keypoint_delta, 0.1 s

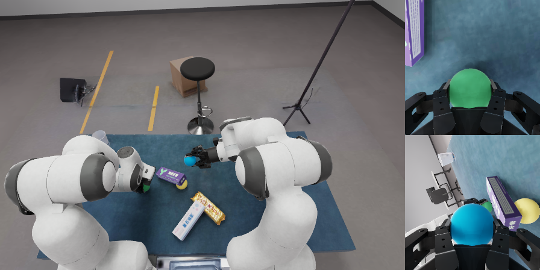R -84 891 541, -93 37 0, 35 87 -34, 48. L -339 1027 468, -1 100 0, -21 0 -98, 49. Camera 1069, -2 79 62, 100 3 0

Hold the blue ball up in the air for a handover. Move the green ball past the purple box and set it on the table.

R500490498511527478482457506 L495507498510500539494500461
